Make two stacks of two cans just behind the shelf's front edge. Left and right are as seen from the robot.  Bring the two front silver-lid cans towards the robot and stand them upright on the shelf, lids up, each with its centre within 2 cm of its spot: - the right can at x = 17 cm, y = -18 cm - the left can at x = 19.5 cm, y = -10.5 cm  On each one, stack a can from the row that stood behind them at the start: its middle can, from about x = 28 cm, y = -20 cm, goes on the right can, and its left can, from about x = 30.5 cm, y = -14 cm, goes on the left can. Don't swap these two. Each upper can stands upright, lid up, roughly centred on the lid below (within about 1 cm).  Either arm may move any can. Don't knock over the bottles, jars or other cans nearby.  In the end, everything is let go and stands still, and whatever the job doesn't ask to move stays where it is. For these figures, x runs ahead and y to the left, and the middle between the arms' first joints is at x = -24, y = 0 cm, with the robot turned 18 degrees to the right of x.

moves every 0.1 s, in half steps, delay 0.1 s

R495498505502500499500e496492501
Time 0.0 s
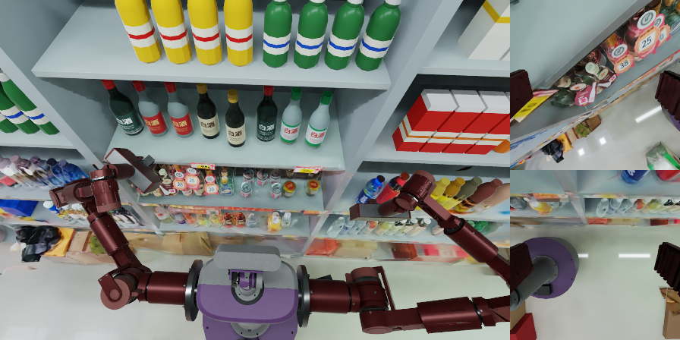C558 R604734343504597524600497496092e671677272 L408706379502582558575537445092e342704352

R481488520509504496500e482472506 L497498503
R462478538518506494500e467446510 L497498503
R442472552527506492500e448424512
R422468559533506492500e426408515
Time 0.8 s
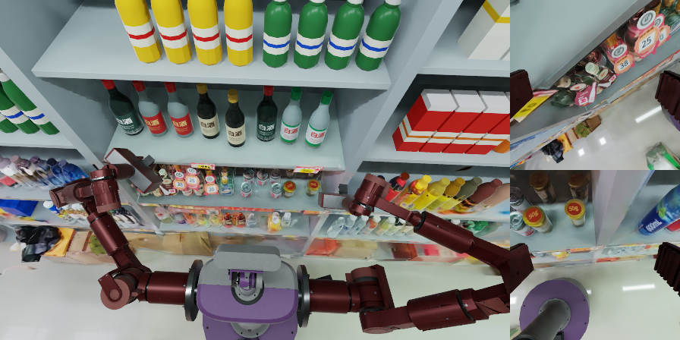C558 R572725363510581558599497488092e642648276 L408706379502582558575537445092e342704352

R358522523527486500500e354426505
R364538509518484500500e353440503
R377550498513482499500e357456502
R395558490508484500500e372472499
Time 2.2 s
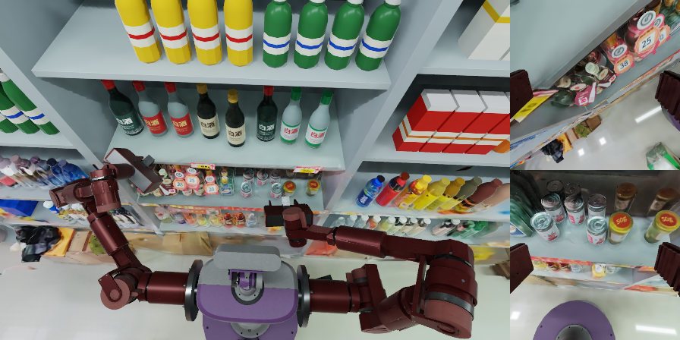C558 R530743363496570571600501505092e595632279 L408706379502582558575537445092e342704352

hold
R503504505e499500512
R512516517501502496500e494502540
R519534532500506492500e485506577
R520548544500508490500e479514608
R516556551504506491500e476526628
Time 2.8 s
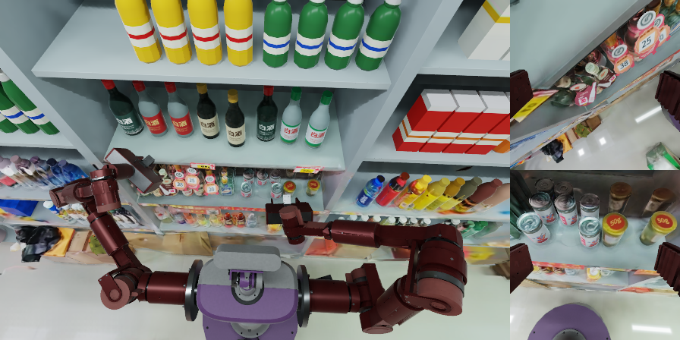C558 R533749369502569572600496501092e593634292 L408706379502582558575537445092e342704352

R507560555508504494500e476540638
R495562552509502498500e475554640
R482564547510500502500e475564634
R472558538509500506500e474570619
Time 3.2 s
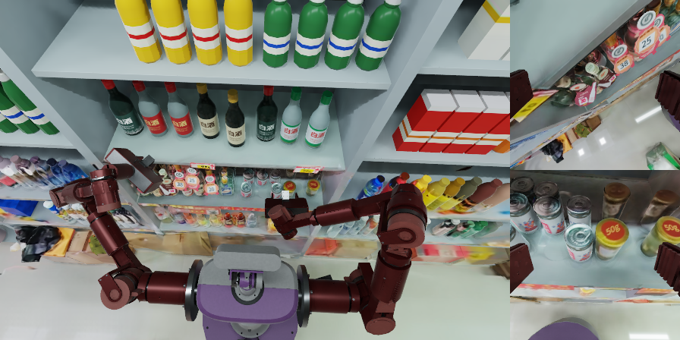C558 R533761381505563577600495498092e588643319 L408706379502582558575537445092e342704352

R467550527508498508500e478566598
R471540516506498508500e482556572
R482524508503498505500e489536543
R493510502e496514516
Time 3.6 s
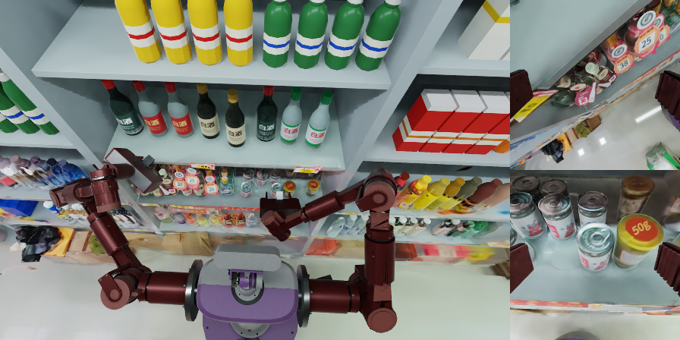C558 R528769385501560580600500499092e584654335 L408706379502582558575537445092e342704352

hold
hold
hold
hold
R499512504500500500468
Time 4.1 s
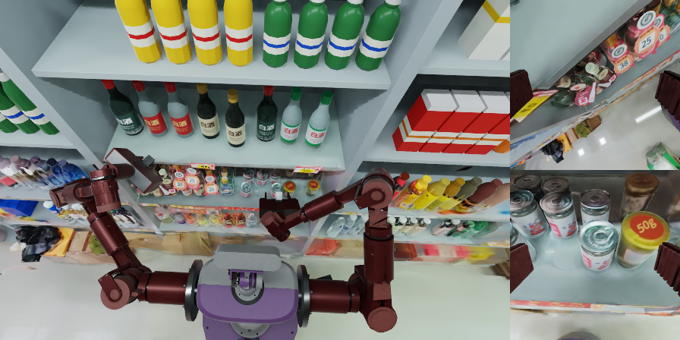C558 R527770386501560580600500499092e584656337 L408706379502582558575537445092e342704352

R500522510500500500468
R500526510500500500489
R500520506
R500520508e504524526
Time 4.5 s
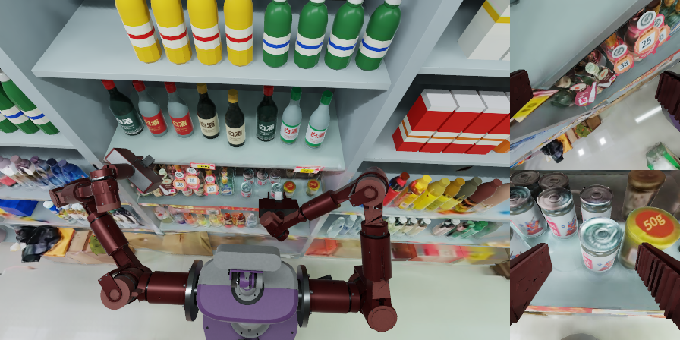C558 R527774387501559580600500499062e582658340 L408706379502582558575537445092e342704352

R500524510500498500500e507530531
R501528511
R502522509
R500516510
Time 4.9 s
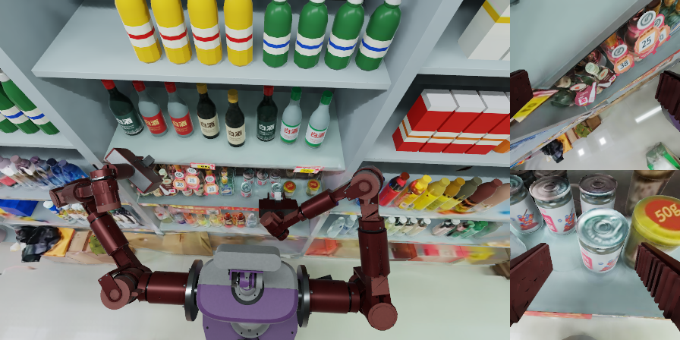C558 R527779390500559580600501500062e583663344 L408706379502582558575537445092e342704352

R498514516e511524523
R500514516e517528525
R501512513
R501506513
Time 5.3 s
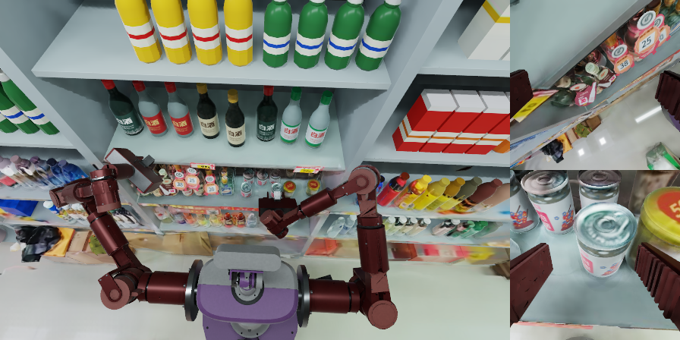C558 R527781393500560580600501500062e584667348 L408706379502582558575537445092e342704352

R501502515
R501502513
R500500510e517514513
R500500510e519516513
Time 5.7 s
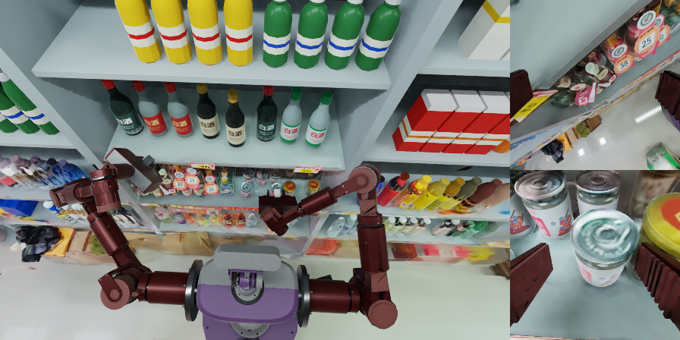C558 R527782396500560580600500500062e585668349 L408706379502582558575537445092e342704352

R500502506
R500502506
R500500508
R500500508
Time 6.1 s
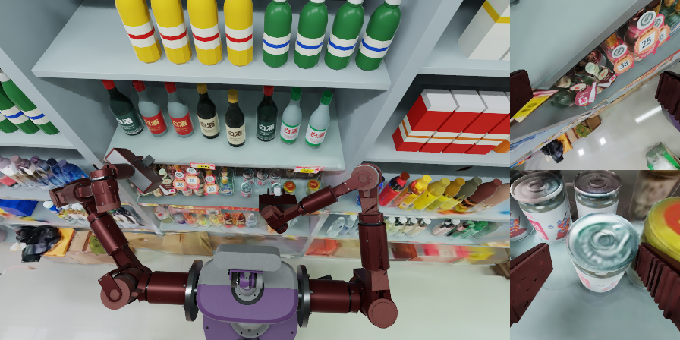C558 R527782397500559580600501499062e587670350 L408706379502582558575537445092e342704352

R500500506
R499500506e513510507
R499500506e513510507
R501500504
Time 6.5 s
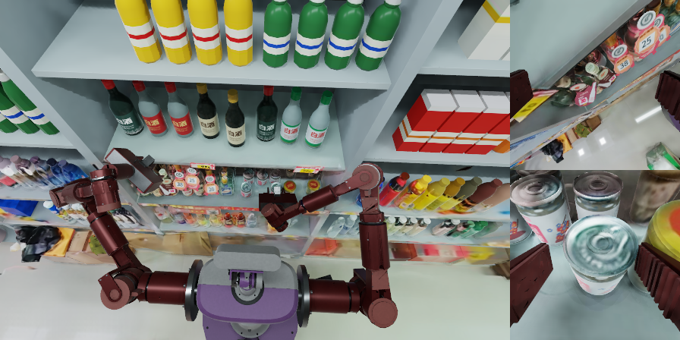C558 R527782399500560580600500500062e588671351 L408706379502582558575537445092e342704352

R501500504
R501500504
R499500504
R499500504
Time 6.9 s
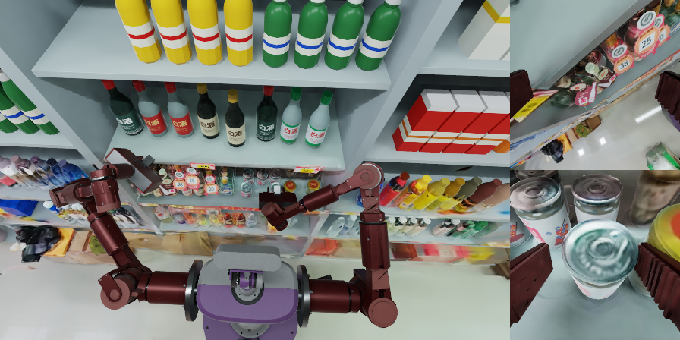C558 R527782400500559580600500499062e589671351 L408706379502582558575537445092e342704352

R501500504
R501500504
R499500504
R499500504e509508506
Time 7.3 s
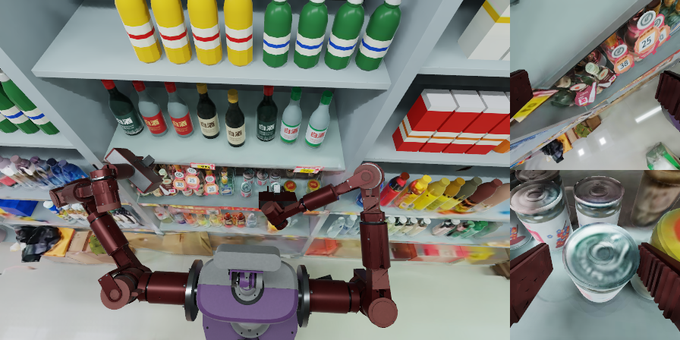C558 R527781400500559580600501499062e589672351 L408706379502582558575537445092e342704352

R501500504e511508507
R501502504
hold
hold
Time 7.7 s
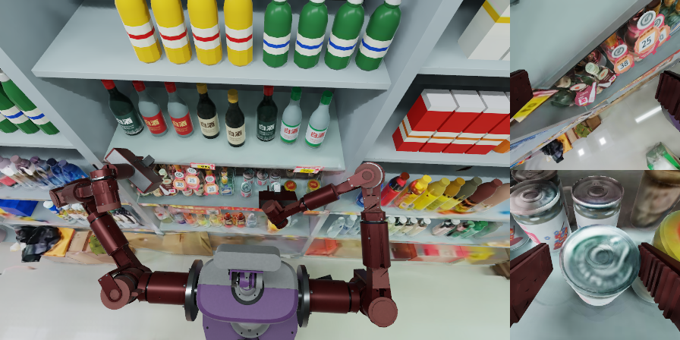C558 R527782401500560580600501499062e590673352 L408706379502582558575537445092e342704352

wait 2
R500500500500498500494
R500500500500498500494
R500500500500500500489
R500500500500500500489
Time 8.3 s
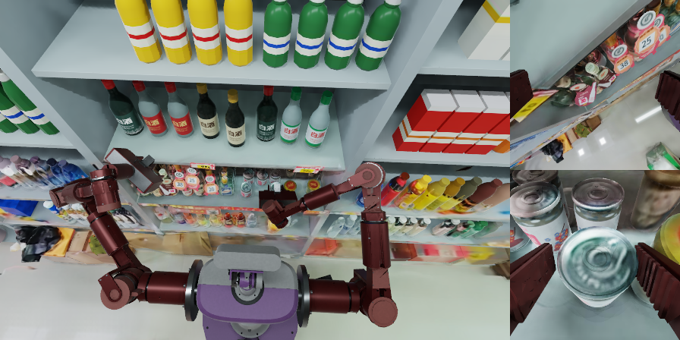C558 R527782402500559581600500500052e590673352 L408706379502582558575537445092e342704352

R500500500500500500489
R500500500500500500494
R500500500500500500494
R493484494500494500494
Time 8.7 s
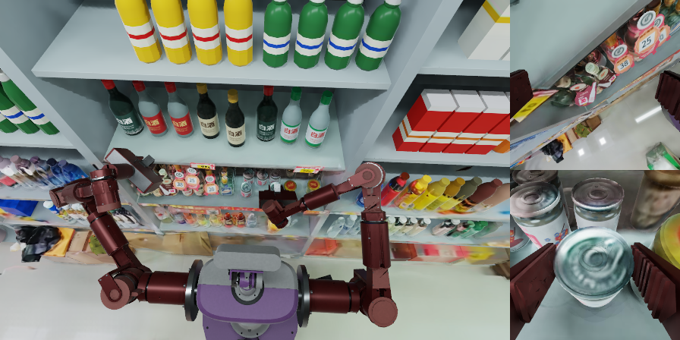C558 R527782402500559581600500500052e591672352 L408706379502582558575537445092e342704352

R484470488500490500504
R481478485500490500500
R480490483500488500500
R480494483500488500500
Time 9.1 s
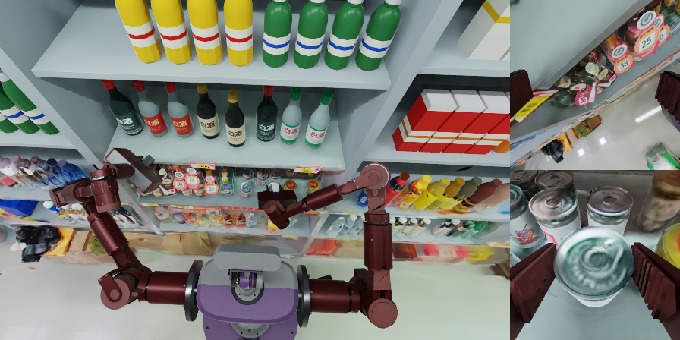C558 R523778398493560580600500508052e592669350 L408706379502582558575537445092e342704352

R484494488500492500500
R486498488500492500500
R484500488502490500500
R484500488502490500500e492490492
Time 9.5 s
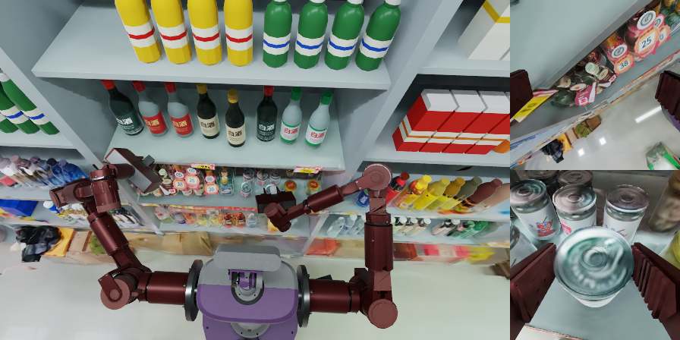C558 R520777396488559579599500515052e592668349 L408706379502582558575537445092e342704352

R488500489500492500500e492488490
R490502491500492500500
R490504491500492500500
R490504491500492500500
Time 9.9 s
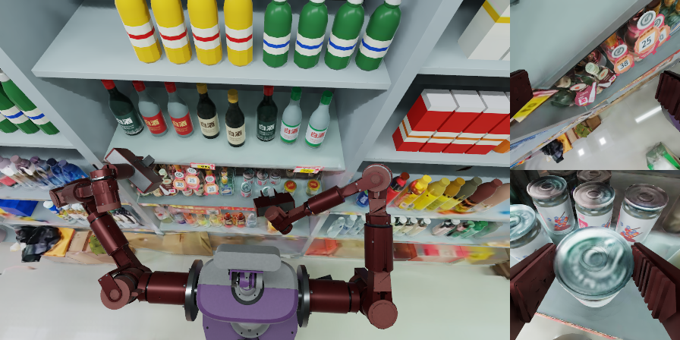C558 R517777393482559579598501522052e592667348 L408706379502582558575537445092e342704352

R491502494500492500500
R493502494500494500500
R497502497
R497504497
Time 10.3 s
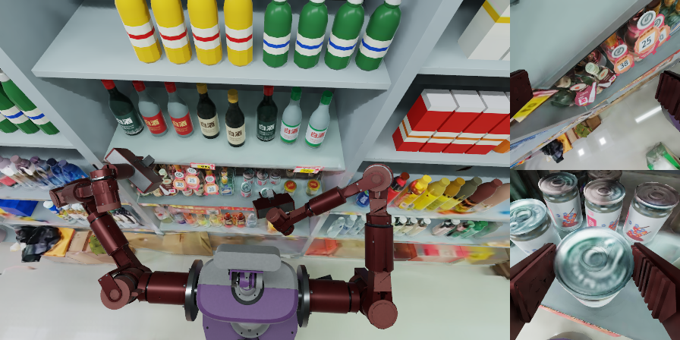C558 R515778392479559578597501526052e592667348 L408706379502582558575537445092e342704352

R497504497e486494497
R497504497e486494497
R497504497
R497504497
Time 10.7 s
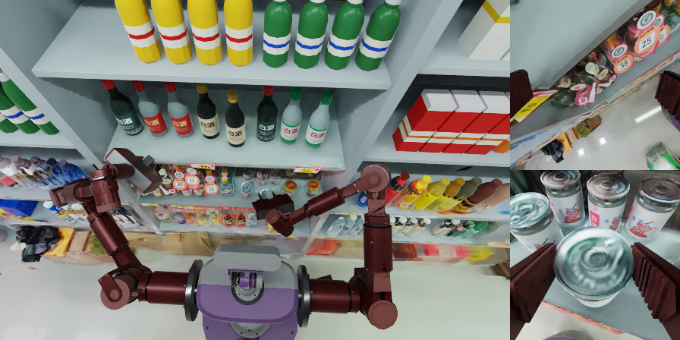C558 R514779391478559577596501526052e590667348 L408706379502582558575537445092e342704352

R497504497
R497504497
hold
R500502500
